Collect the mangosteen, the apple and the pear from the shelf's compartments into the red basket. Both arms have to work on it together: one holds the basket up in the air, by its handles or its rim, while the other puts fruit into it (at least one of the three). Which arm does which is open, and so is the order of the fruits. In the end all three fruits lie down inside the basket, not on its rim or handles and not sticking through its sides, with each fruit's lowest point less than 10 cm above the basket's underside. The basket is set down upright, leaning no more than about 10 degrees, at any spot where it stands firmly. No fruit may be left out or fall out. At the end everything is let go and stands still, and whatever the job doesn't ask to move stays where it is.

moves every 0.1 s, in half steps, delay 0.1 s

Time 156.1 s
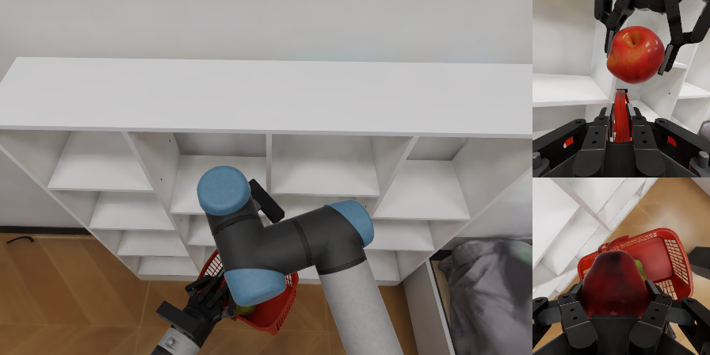C557 R493679320505600508559504419063 L482692311550513586586479453015

R528526464488560499490
R526522465490556499490
R523518469490550499490
R520518472490544497490
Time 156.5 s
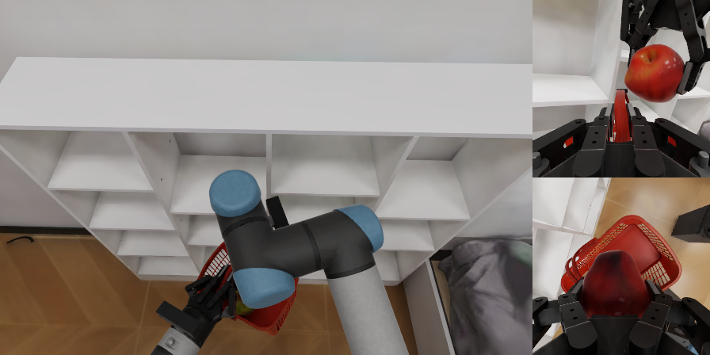C557 R497683313507600499525497403063 L482692311550513586586479453015

R519516476490540497490
R514514479492532498490
R510510484496524499490
R506508491496514499490
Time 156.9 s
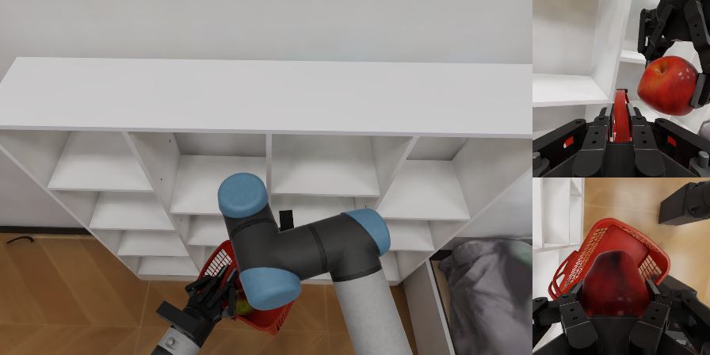C557 R500685309508599493502493400063 L482692311550513586586479453015

R503504497498508499490
hold
hold
R502504501
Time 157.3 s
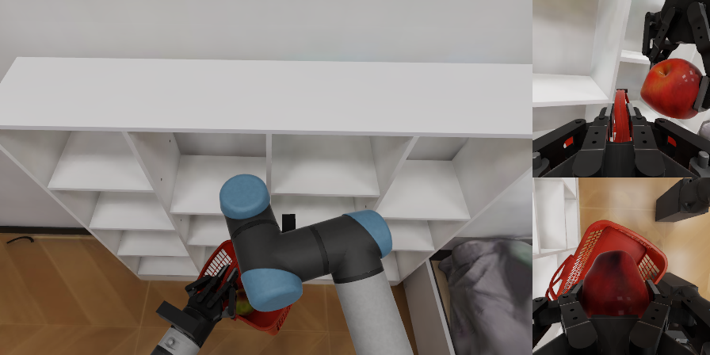C557 R501686308508599492497492400063 L482692311550513586586479453015

R500504500
hold
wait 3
R502508501
R502512501
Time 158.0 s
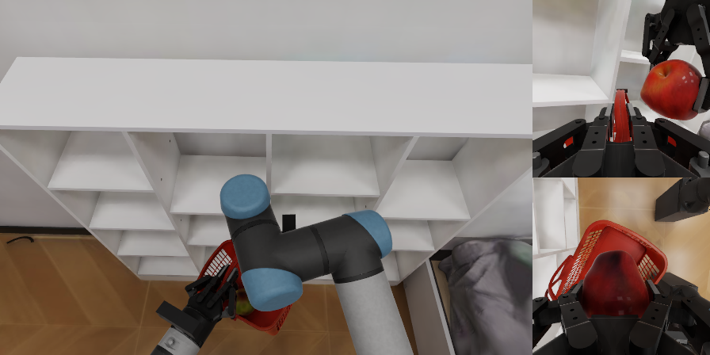C557 R501686308507599492497492400063 L482692311550513586586479453015

R502522499498498499490
R502526499
R503532497
R503528497498500501490
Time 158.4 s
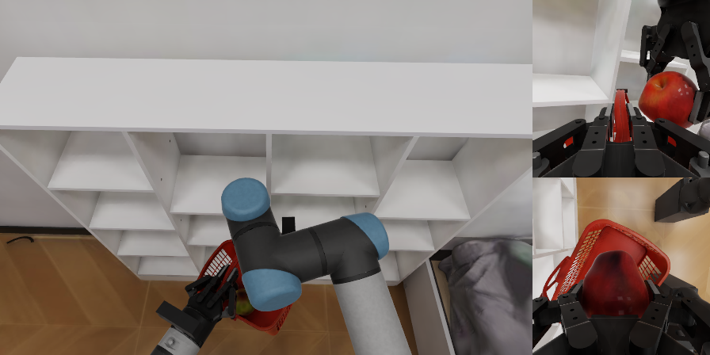C557 R501690308508599490498491400063 L482692311550513586586479453015

R503528495
R505528497
R505530495
R503526497
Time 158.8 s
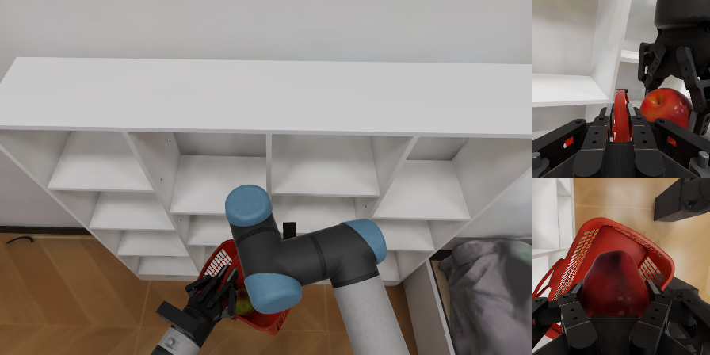C557 R502696308507599489498489401063 L482692311550513586586479453015

R503526495
R503528497
R503532495
R503528495
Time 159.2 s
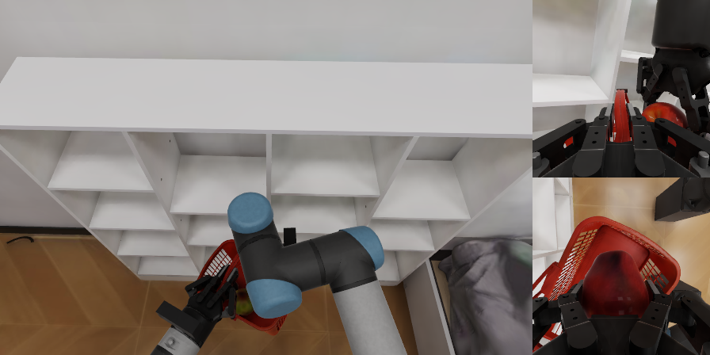C557 R502701307507599489498489401063 L482692311550513586586479453015

R503528495
R505528495
R505530497
R505526497
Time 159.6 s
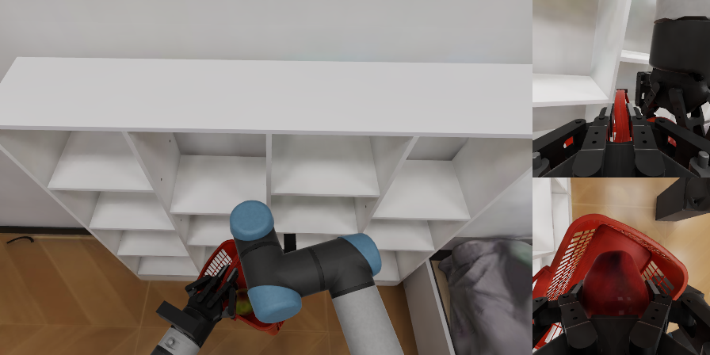C557 R503707306507599489498489401063 L482692311550513586586479453015

R503526497
R503526495
R503528495
R503528495
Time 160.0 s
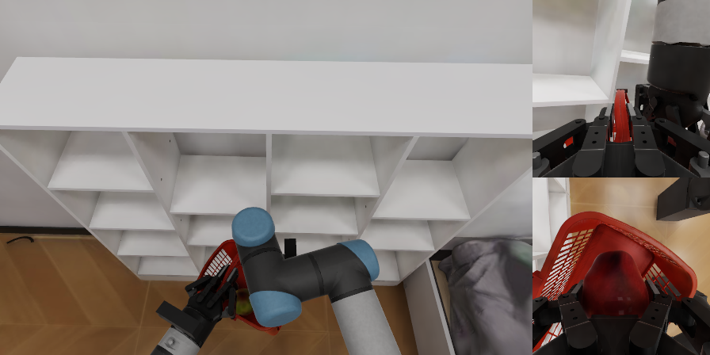C557 R503712305507599489498489401063 L482692311550513586586479453015

R505528497
R505528497
R505528497
R503528495
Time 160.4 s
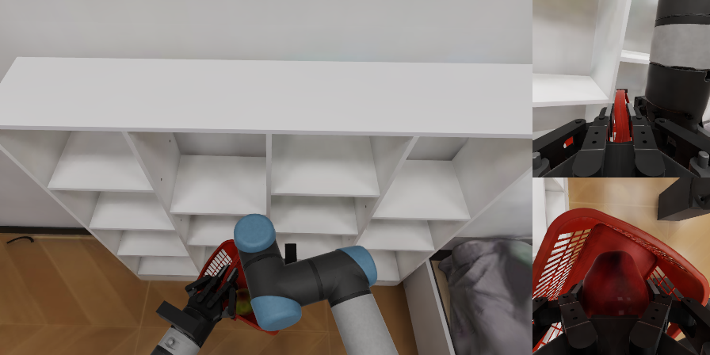C557 R503718305507599489498489401063 L482692311550513586586479453015

R503528495
R505528495
R505528497
R505528497
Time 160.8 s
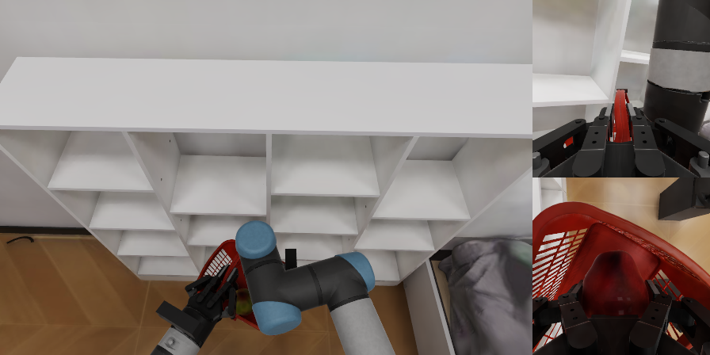C557 R504723304507599489498489401063 L482692311550513586586479453015

R503528497
R503530495
R503524497501500498516
R503518497501500498516
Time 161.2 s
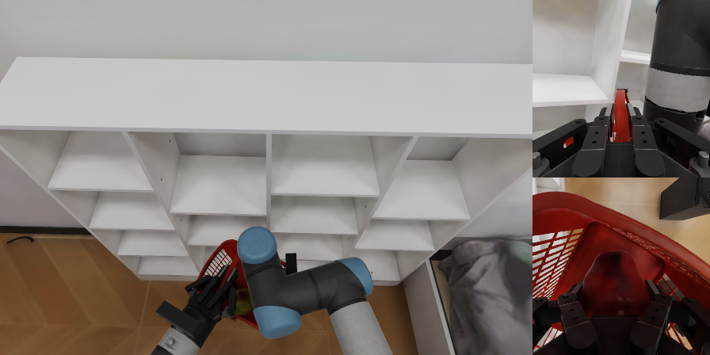C557 R504728303507599489498489401063 L482692311550513586586479453015

R502508499502500501516
R502504499500500500512
hold
hold
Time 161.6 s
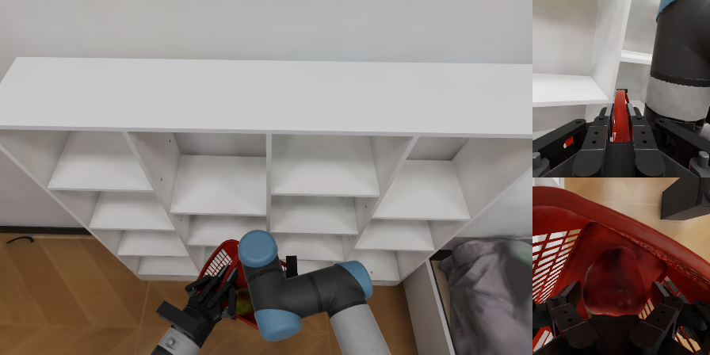C557 R504730303507599489498490401079 L482692311550513586586479453015

R499490502
R499482504
R497458505
R496440507
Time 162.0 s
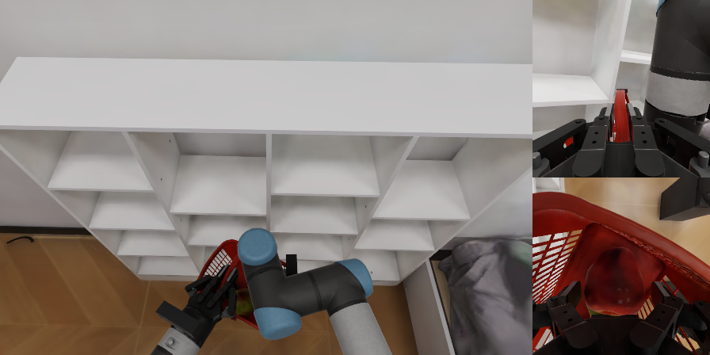C557 R504728303507599489498489401079 L482692311550513586586479453015

R493414511
R492404514
R490390516
R490388516
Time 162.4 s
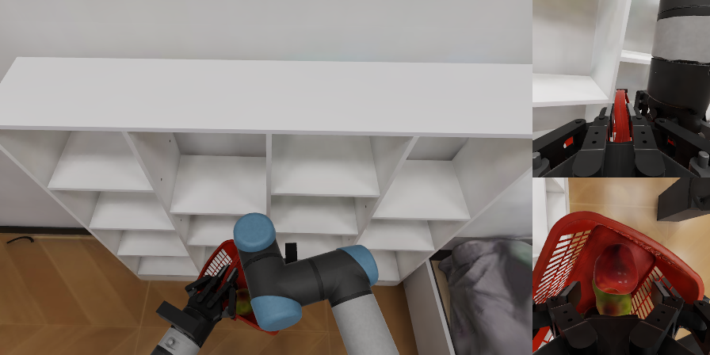C557 R503713305507599489498490401079 L482692311550513586586480453015

R503388513
R518392511
R552402507
R574412503
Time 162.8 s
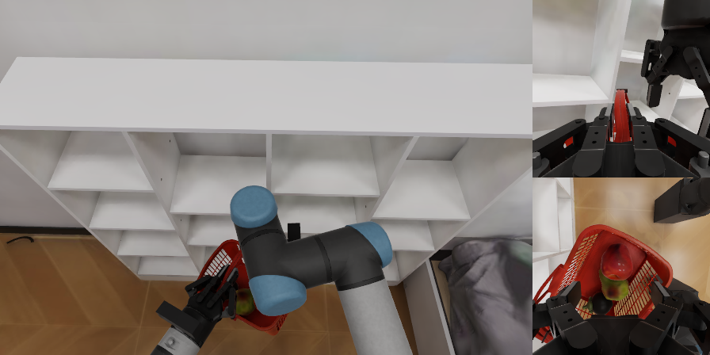C557 R505693307507599489498490401079 L482692311550513586586480453015

R595420500
R600418497
R600422497
R596424498
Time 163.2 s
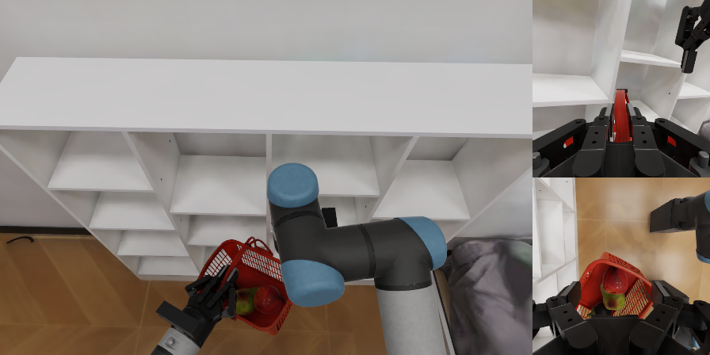C557 R521678307507599489498489401079 L482692311550513586586480453015

R573442498
R552458497
R523482498
R511490499
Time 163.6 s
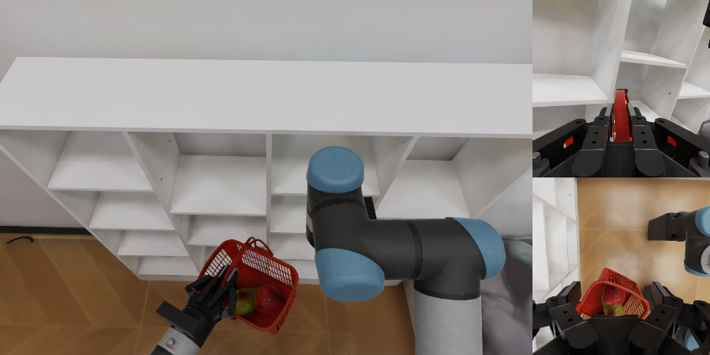C557 R533668307507599489498489401079 L482692311550513586586480453015

hold
hold
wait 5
L498488499
L496476501
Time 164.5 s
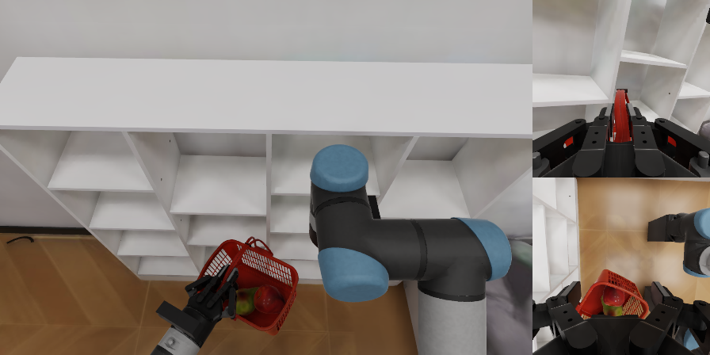C557 R534668307508599489498490401079 L482692311550513586586480453015

L489446503502498501490
L482424504503498503490
L476396506503498503490
L472382505503498505490
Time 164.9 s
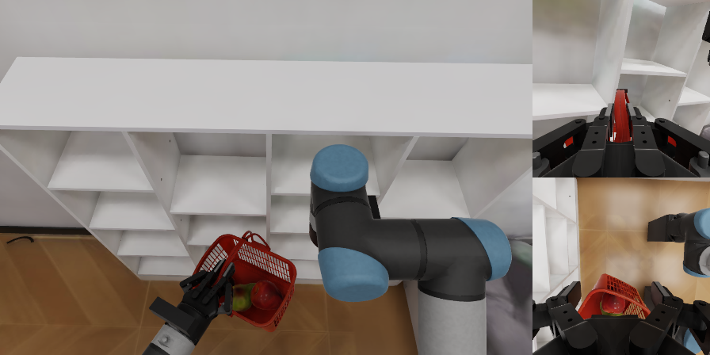C557 R534668307508599489498489401079 L480682312549512586586481454015

L471374507503498505490
L470374504505498505490
L471376507505498505490
L471376507503498505490
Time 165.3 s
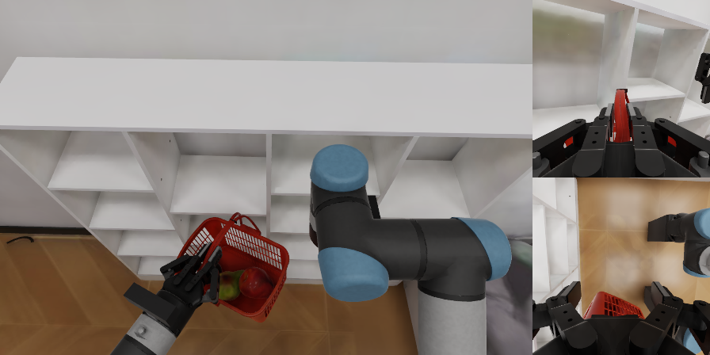C557 R534668307508599489498489401079 L475660313548512587588485454015

L473376507503498505490
L471376507503498505490
L473378507505498505490
L471376507503496505490
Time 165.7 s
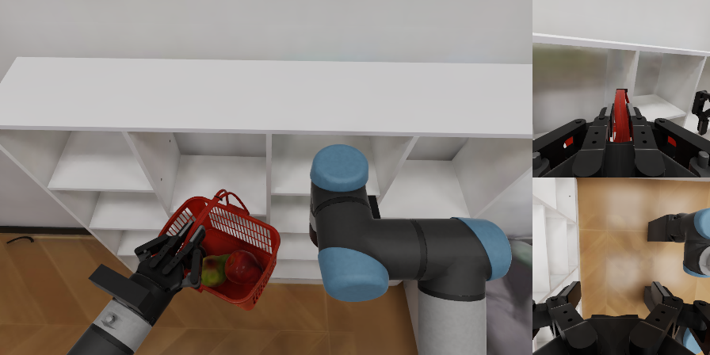C557 R534668307508599489498489401079 L470637314546512588589489455015

L473378507503496505490
L473376507503496505490
L475378510503496505490
L475376508503496505490
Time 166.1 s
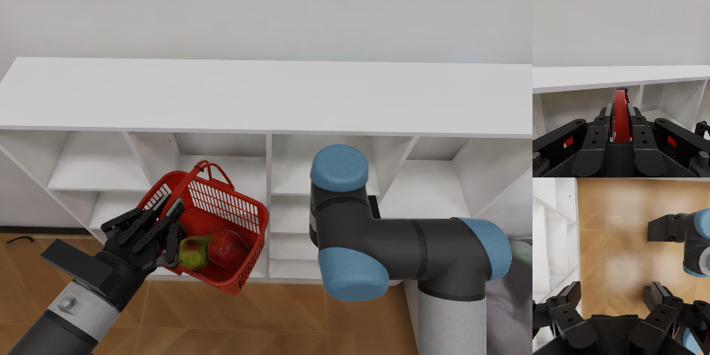C557 R534668307508599489498489401079 L465614315544512589590492457015

L475378508501496504490
L475378508503496505490
L476380514501496504490
L476380519503496505490
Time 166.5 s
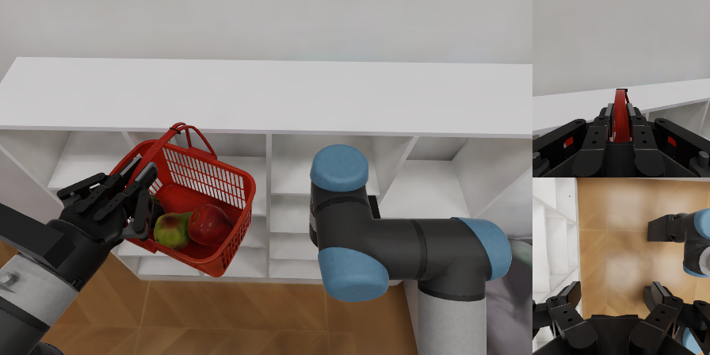C557 R534668307508599489498489401079 L460592316541512590591495459015

L479386534501494504490
L482390545503492505490
L488406555501490504490
L490418553501490502490
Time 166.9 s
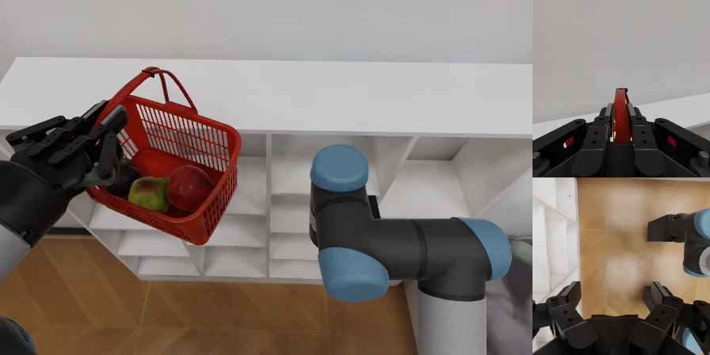C557 R534668307508599489498489401079 L456571323537512592593498463015

L493446542499494502490
L494462530499496502490
L498484514
L500492506
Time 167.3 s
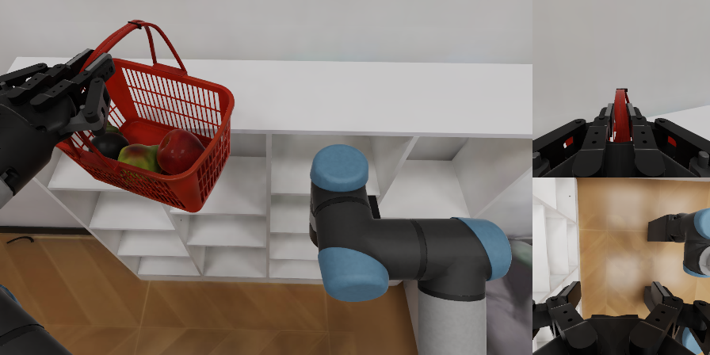C557 R534668307508599489498489401079 L455561330533512593594499466015

hold
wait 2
L501498521500496500490
L506494572500486500490
L510494635499472502490
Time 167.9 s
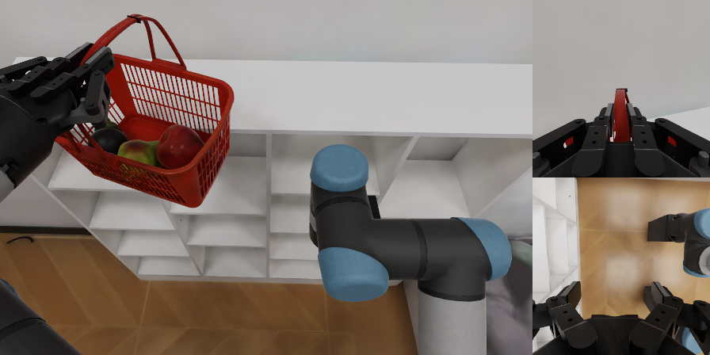C557 R534668307508599489498489401079 L455561332532512594595500468015

L511502679499464504490
L509516686499460504490
L505528663499466504490
L502526610499476502490
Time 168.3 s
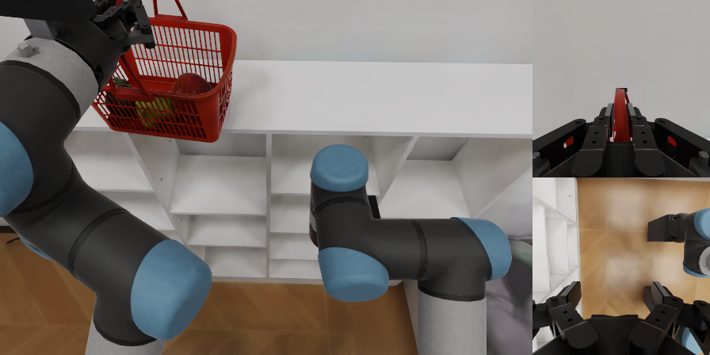C557 R534668307508599489498489401079 L457562362511513599599502489015

L499514551499488502490
L498504514
hold
hold
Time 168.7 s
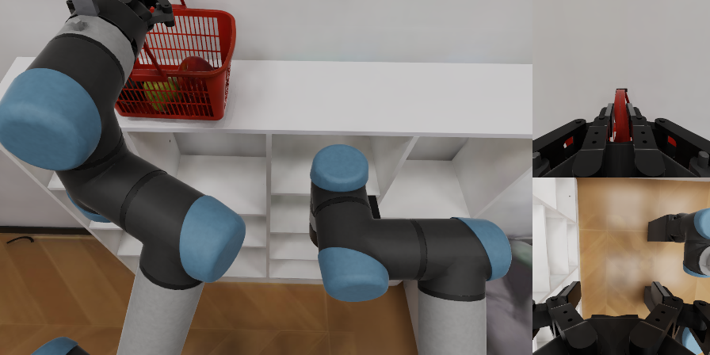C557 R534668307508599489498489401079 L457564372502513599600503497015

hold
L503510505
L502518509
L500518508
L497510503
